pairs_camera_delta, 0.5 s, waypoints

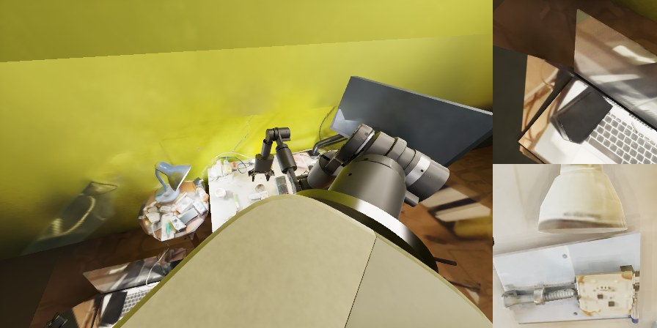R 83 98 1012, -7 68 73, 99 -2 10, 76. L -677 545 552, -56 12 82, 66 -53 53, 78. Base. Head -49 46. Camera 876, 0 -70 -72

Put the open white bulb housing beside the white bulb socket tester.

R: position x=-1 y=+40 z=+29 rotation rx=-0.6 ry=-0.7 rz=-0.1 grip=+2 | L: position x=+0 y=+0 z=+0 rotation rx=+0.0 ry=+0.1 rz=+0.1 | base forward=+0 left=+0 turn_left=+0.0
